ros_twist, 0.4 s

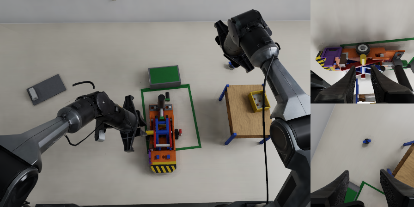R 459 -236 187, 33 -14 -93, -84 -50 -22, 56. L 256 37 87, 1 -49 -87, 100 1 1, 27. Camera 3 3 850, 41 -1 -91, -2 -100 0

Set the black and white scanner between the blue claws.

right_twist: {linear: {x: 0.084, y: -0.074, z: -0.019}, angular: {x: -0.41, y: -0.15, z: 0.01}}
right_gripper: {position: 0.056}
left_twist: {linear: {x: 0.000, y: 0.000, z: 0.000}, angular: {x: 0.00, y: 0.00, z: 0.00}}
left_gripper: {position: 0.027}
